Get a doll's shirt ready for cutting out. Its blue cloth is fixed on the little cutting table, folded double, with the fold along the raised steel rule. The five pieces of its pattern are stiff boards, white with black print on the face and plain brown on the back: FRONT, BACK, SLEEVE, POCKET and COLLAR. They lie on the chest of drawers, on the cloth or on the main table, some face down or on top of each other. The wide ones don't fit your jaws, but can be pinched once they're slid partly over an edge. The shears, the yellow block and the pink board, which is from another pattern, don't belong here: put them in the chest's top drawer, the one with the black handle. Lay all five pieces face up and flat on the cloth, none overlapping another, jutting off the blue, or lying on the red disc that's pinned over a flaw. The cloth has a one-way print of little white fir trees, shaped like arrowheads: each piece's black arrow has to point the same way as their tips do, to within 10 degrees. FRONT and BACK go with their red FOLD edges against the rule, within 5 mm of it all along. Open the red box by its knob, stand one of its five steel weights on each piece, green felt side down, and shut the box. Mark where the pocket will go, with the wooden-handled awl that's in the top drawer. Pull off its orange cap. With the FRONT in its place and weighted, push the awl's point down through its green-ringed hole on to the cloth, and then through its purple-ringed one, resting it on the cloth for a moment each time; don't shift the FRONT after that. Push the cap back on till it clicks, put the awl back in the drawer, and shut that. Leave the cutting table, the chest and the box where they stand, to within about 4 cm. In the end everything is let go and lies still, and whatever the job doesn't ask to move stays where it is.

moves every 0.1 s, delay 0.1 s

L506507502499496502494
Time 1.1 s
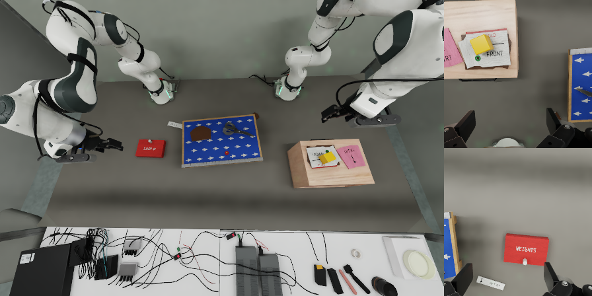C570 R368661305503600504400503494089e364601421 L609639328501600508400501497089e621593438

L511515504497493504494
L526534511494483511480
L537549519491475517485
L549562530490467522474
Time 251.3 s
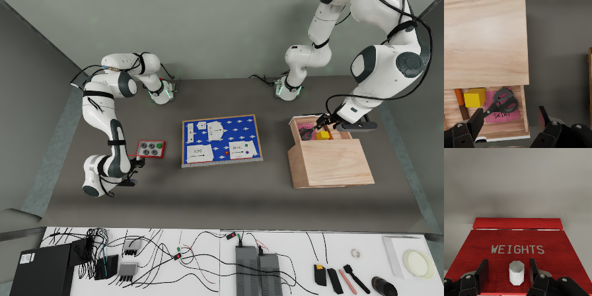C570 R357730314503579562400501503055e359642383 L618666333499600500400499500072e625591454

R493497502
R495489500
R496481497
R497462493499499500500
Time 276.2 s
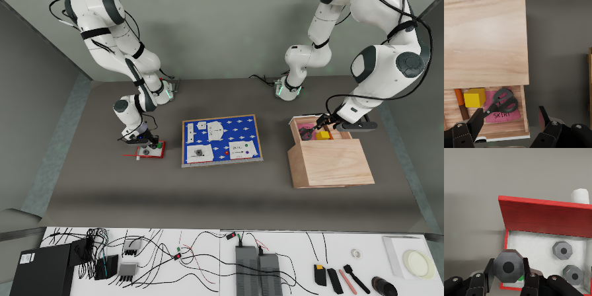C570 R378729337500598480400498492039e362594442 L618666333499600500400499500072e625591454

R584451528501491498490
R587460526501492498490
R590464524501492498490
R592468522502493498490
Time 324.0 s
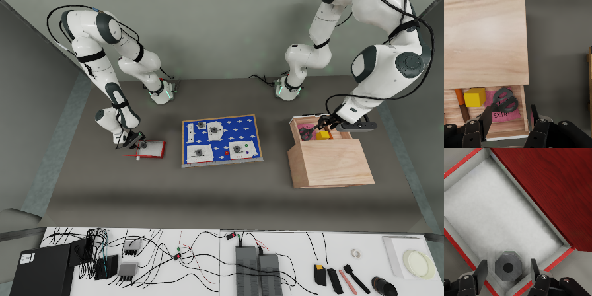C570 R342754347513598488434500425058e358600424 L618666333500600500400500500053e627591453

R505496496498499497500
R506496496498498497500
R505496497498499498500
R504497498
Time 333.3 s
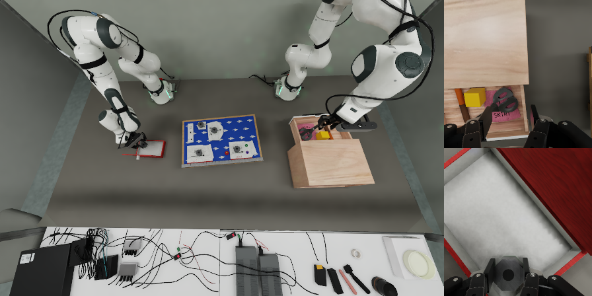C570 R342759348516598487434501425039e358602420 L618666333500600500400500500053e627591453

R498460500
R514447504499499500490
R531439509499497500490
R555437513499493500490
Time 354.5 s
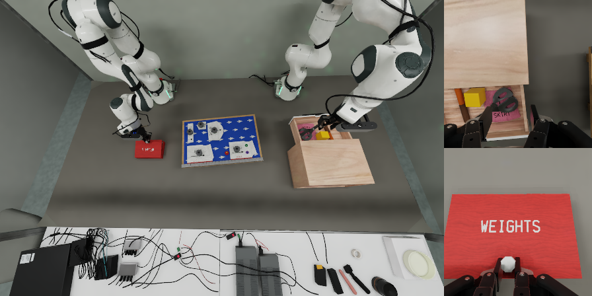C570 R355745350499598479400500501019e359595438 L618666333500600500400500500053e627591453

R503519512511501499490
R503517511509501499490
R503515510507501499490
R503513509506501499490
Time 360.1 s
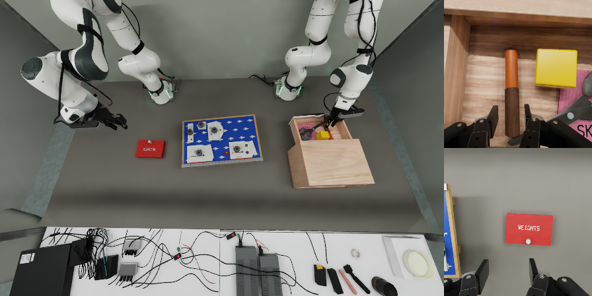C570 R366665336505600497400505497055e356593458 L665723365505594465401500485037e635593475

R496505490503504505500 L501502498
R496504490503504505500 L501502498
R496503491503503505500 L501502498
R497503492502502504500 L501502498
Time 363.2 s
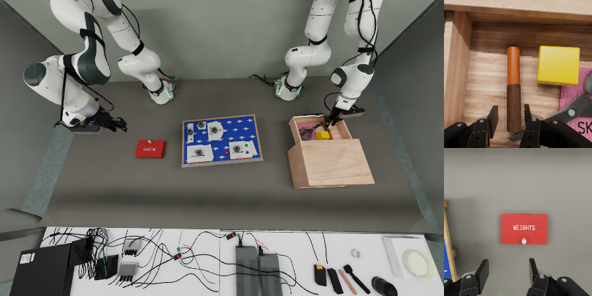C570 R365666334500600500400500501055e357593454 L666723366505595468401500484037e634593476

L498514500
L499518497
L500522495
L501522496
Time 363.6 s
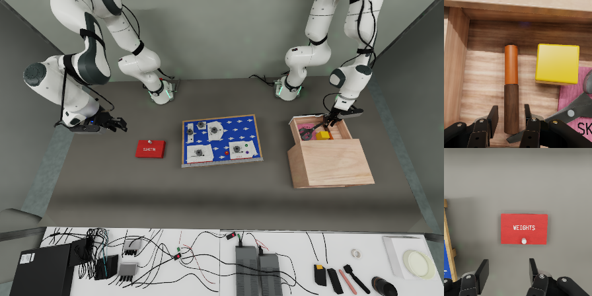C570 R365666334500600500400500501055e357593454 L665725366505594467401499484037e635593474

L502521496
L504517498
L505513498
L506508499
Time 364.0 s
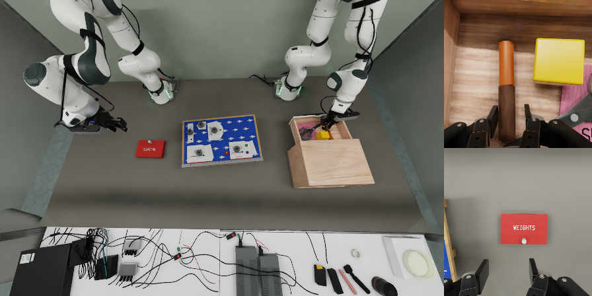C570 R365666334500600500400500501055e357593454 L664730365504594467401499485037e637592467

L506505499
L506502499
L506502498
L505501498498501499463
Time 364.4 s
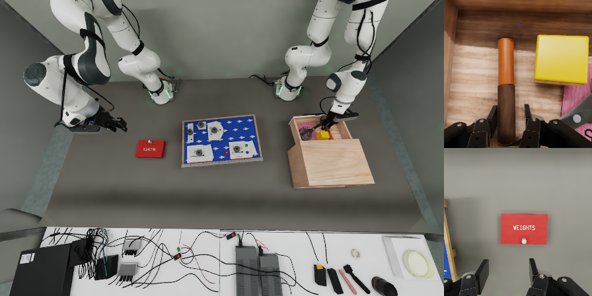C570 R365666334500600500400500501055e357593454 L664731365504594467401499485037e637592465

L505501498499501499463
L505502500499501499465
L503503501500500499479
L502503501500500500479
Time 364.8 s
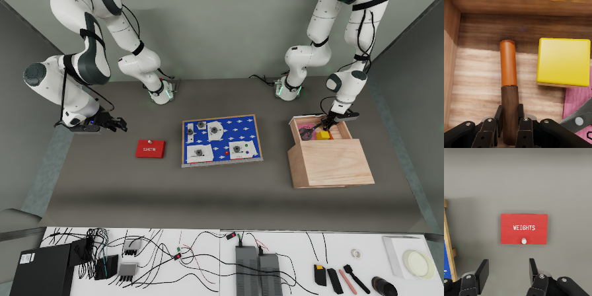C570 R365666334500600500400500501055e357593454 L665731364505594466401500485022e637592464

L501503502500500500479e503500499
L500503502
L499503503
L499503503
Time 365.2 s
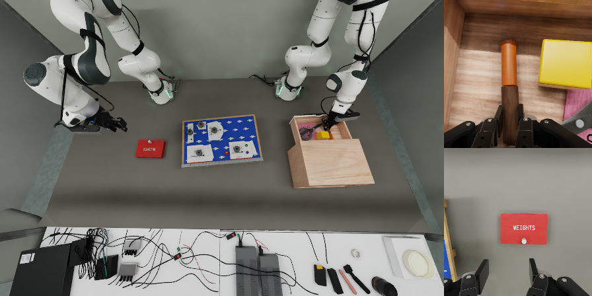C570 R365666334500600500400500501055e357593454 L666731364505594465401499485022e637592464

L498503503
L498503503
L498503503
R509502499498499499500 L499497503
R519505498497498498500 L499492503
R545511498492496497500 L499482504506501500490
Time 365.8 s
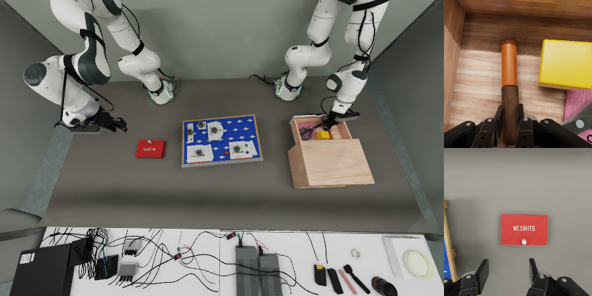C570 R365666333500600499400500501055e357593454 L666731364505593465401499485022e637592464

R569515499488495495500 L499472505509500501490
R590518503484494493500 L499460507514500502490
R599519508482495491500 L499450507516499502490
R600519513482496490500 L499438508518498502490
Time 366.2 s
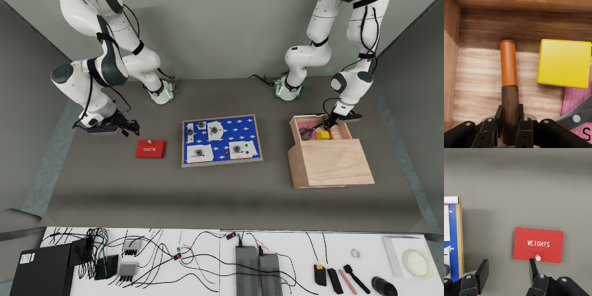C570 R383671329503599486400502493055e358593456 L665728365503597476401500487022e636592467

R598519516482496490500 L500431509520498502490
R595519518482496490500 L496425508521496504490
R594519519482496490500 L491422506521495506490
R592519522482496491500 L467428496516486512490
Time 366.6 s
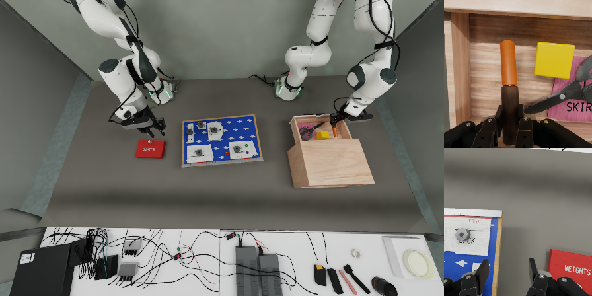C570 R414677331512593466402507484055e360593461 L666712367500600498401500487022e636593472

R590518524482497492500 L445436488512478517490
R589519525482497494500 L427450483509472520490
R589520525483497494500 L420460482508469522490
R574520519486498495500 L416468484509469521490
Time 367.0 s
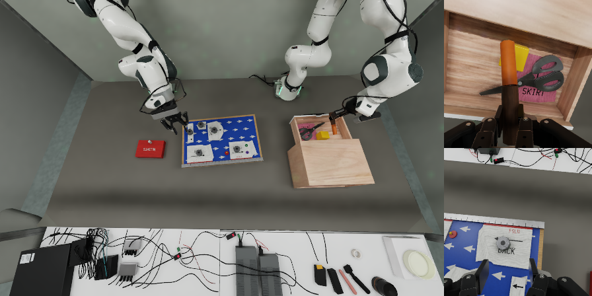C570 R442682338521583448403509476055e364593462 L649695363480598507407484468022e636592471

R560518513490499495500 L415471487510469521490
R548514507492500495500 L413474492511471521490
R545509504492500495500 L411475495511473520490
R546506505492500495500 L410479500512475520490
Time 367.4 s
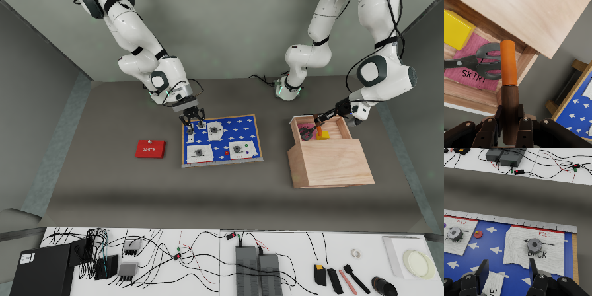C570 R460689346525575439405508471055e371593460 L622689357456590505426468440022e635592468

R548504506492500495500 L408483504513476520490
R550503507492500495500 L408487506514476521490
R549503507492501495500 L408490508514476521490
R563504513489501494500 L409493512516477521490e495500508
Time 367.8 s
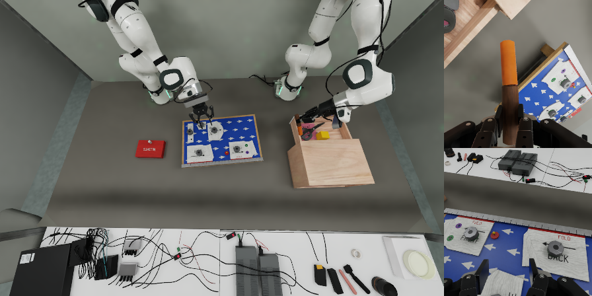C570 R473692351528568432406506467055e376594455 L594686356437577503451463421022e634592467

R577507521487500493500 L409494515517478521490e494500506
R589509529485499492500 L410498519519480522490
R597513535486498492500 L412501520521480523490
R596517537487499492500 L414505522523481524490
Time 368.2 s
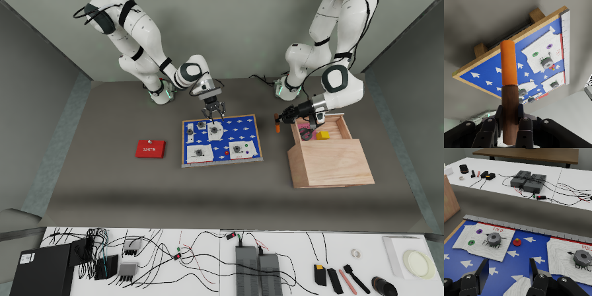C570 R491694360531554422407500463055e378597442 L565685358420560499478469408022e632591465

R593522537488499492500e557550426 L417508524524482525490
R581523530490500493500 L428508523522485522490
R570522523492501494500 L438507521519488520490
R551514512494502495500 L456503515513492515490
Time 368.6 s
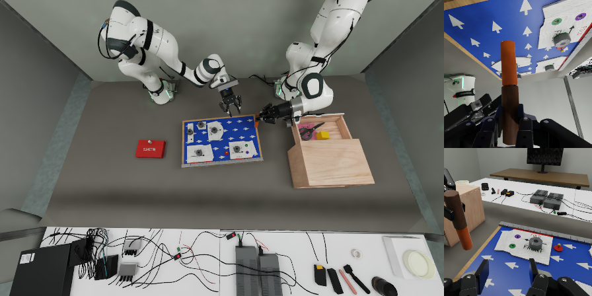C570 R516699374537540416409498459055e390607424 L540690365408539495501489401022e629591459

R537507504496503496500 L470498510509495512490
R522500497497503496500 L483492506505497508490
R512496493498503496500 L491486504502499506490
R506494492499503497500 L495483504500500505490
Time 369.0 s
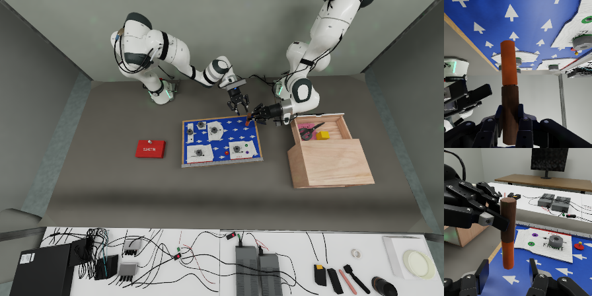C570 R526704378538536415409498458055e400615419 L531694367406532492509500400022e625591453

R504493492499503497500 L495481504499501505490
R503494494499503497500 L495481504499501505490
R503495494499503497500 L495481504499501505490
R503496496499503498500 L497483503499500504490
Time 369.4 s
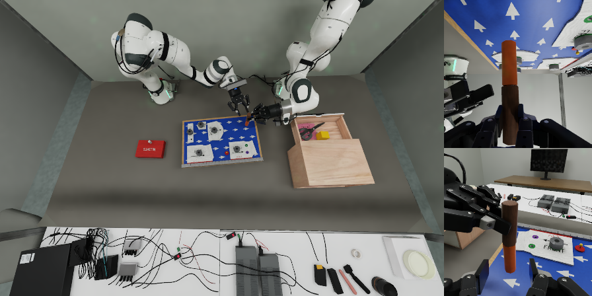C570 R527703377538535414409498459055e401616419 L530694367405530492508501400022e625591453

R503499498 L499486502498500503490
R502501500 L501489501
R501502500 L502493501
L503497502
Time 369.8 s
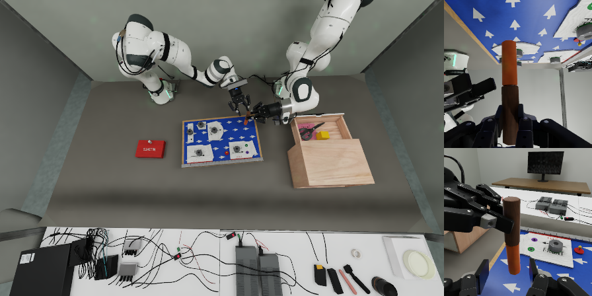C570 R528702376537534413408499461055e402616418 L529690367404528492508500400022e625591454

L502501503
L502503504
L501504503
L501502502
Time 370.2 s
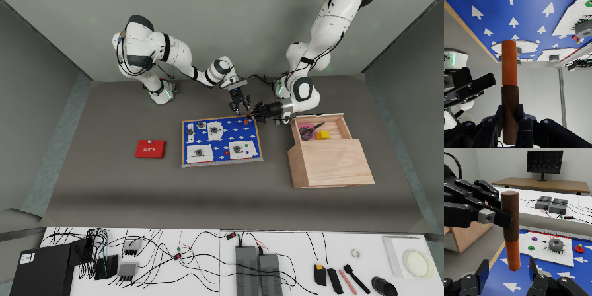C570 R528702376536534413408500461055e402617418 L530689367404527492508500400022e626591455

hold
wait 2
R502502496 L500499500501500499490
R504504491 L500499500501500497490
R507508485 L501499500501500496490
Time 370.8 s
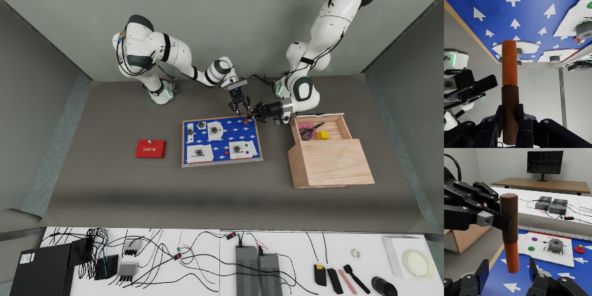C570 R528702376536534413408500461055e402617418 L530690368404527492508500400022e626591455

R510512481 L501500499501500495490
R512514482 L501501499502500495490
R513515484 L502502500502500496490
R513514486502498500500 L502503500502500496490
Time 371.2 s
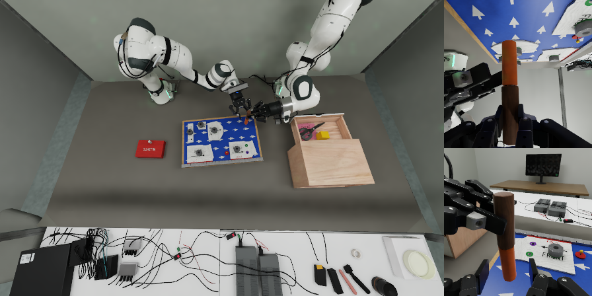C570 R529704370536532412407499462055e403619416 L530689368404528491509499400022e626591456

R513512487502498501500 L502504500502500496490
R511510488502498501500 L501503501502501497490
R510509489
R509507494
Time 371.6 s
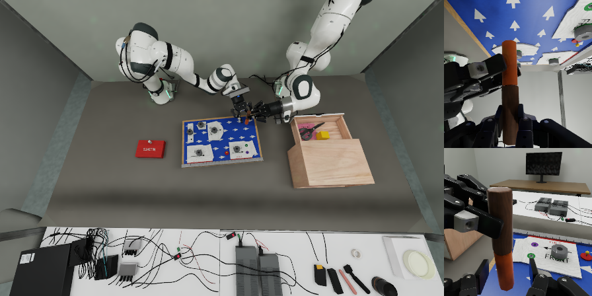C570 R531706366536532413408501462055e404622414 L530689368405531492509500400022e627591457

R507506498
R506504500501498502486 L499500498
R506503501501498502486 L499500498
R505503501501498502481 L499500498
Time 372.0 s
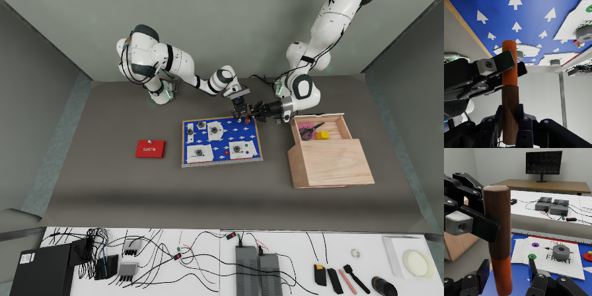C570 R532707365536533413407501462047e405623413 L530690368405531492508500400022e627591457

R505503501501498502493 L499500498
R504503500501498502486 L499500498
R502503500501499502492
R501502500501500501486
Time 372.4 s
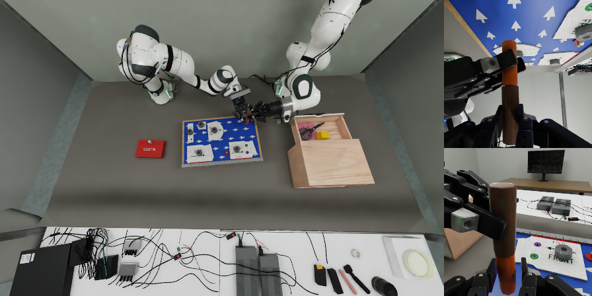C570 R533707365537533413408500461030e405623413 L530689368405531492508500400022e627591457

R500501500500500501493
R500500500500500500474 L500502499
R499500501500500500478
R499500501500500500478
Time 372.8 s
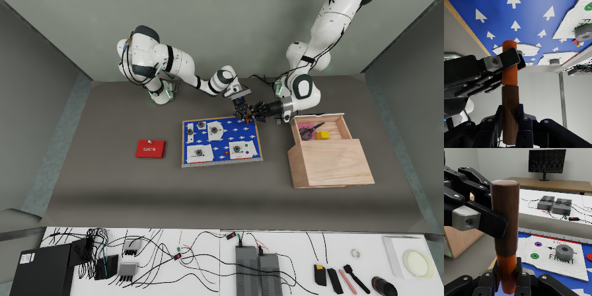C570 R533708365537534414408500460022e405624413 L530689368405531492508500400022e627591457

R499500501500500500478
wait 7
L500497499
L500493499
L500489499
L500485499
L500477499
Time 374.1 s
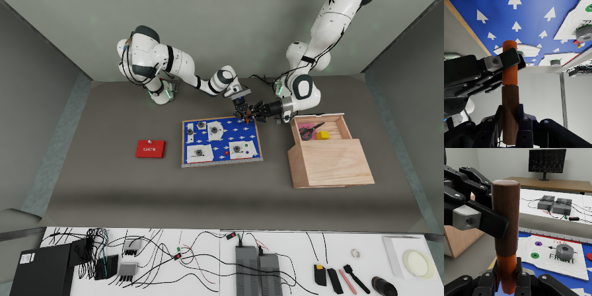C570 R533708365537534414408500460022e405624413 L530689368405532493507501400022e627591457

L499470499
L499460499
R498501501 L500451500498498502490
R498504501 L500443501498498502490
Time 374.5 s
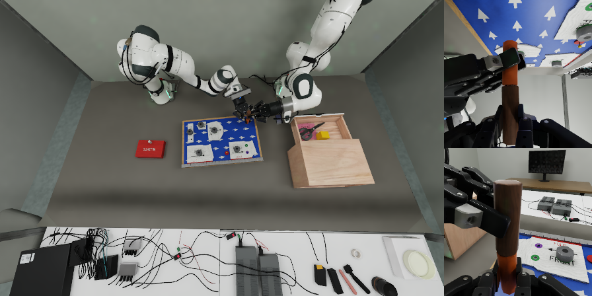C570 R533706364537533413408500460022e405623413 L530688367406534495506502400022e627591458

R497508502 L499436502497498503490
R496513502 L499435492497497504490
R495519503503500502490 L497434482497497505490
R494525504504500503490 L496442464497497506490
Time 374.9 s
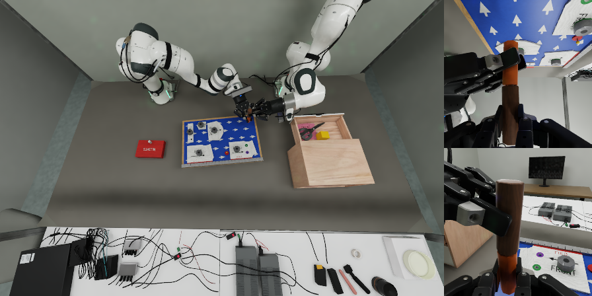C570 R534701364538530413408501460022e405622414 L531682367407537496506503400022e629591461

R493530505505500503490 L496449446496497507490
R494535508505499504490 L497455431496497508490
R496533512506499503490 L499467419496497506490
R501521515505498502490 L502497418496496502490
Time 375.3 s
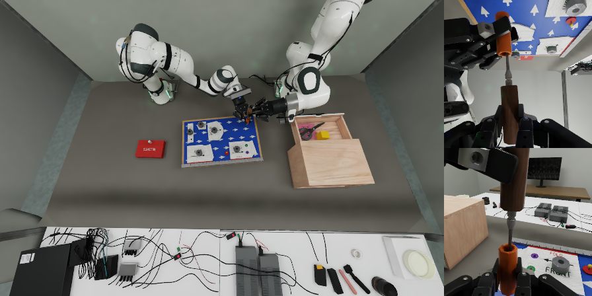C570 R532704361536531412408499462022e405622413 L529672358406533496505504400023e628591458

R503511515504499500490 L502517424496497501490
R501501504 L496539451
R499497495 L493548470
R497497492 L493549483498501503490
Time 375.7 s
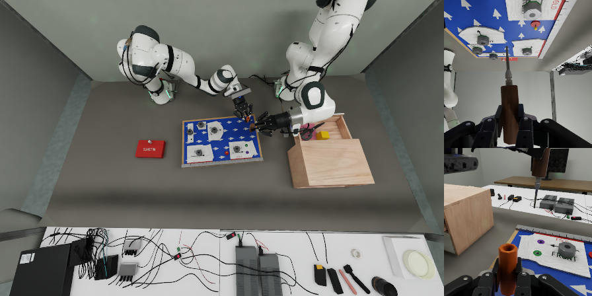C570 R533708367538534414409499459022e405624413 L531677339406534493508502400022e620592443

R497497492 L494545490498500504490
R498498493 L495538493497499505490
R498498494 L496532493497498505490
R499499497 L496521494497498505490
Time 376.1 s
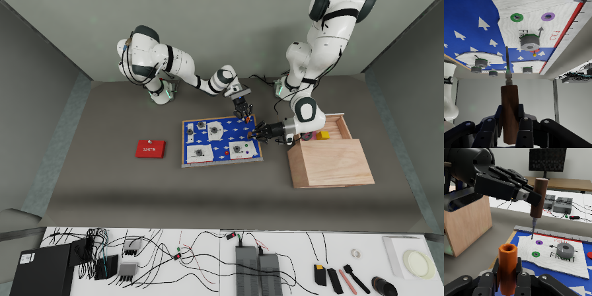C570 R533708365537535414408500460022e405624412 L531695337407536495506503400022e613596432

L496513494497498505490
L496505493497497505490
L496501493497497505490
L496496494497497505490
